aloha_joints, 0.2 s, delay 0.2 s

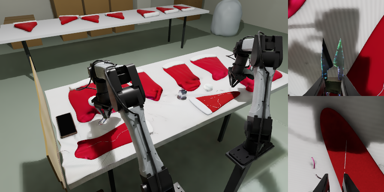R joints -40 125 103 -63 0 79, 335 -512 74, 7 -5 -100, -87 49 -8, 17. L joints -1 133 115 -72 -1 53, 454 226 71, 2 1 -100, -81 -59 -2, 20. Camera -230 419 659, 71 -41 -57, -50 -86 0
[-0.016, 2.313, 2.009, -1.250, -0.016, 0.925, 0.21, -0.704, 2.173, 1.791, -1.108, -0.006, 1.380, 0.18]

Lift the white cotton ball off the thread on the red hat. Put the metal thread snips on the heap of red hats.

[0.018, 2.433, 2.056, -1.217, -0.004, 1.159, 0.00, -0.704, 2.187, 1.807, -1.121, -0.007, 1.376, 0.18]
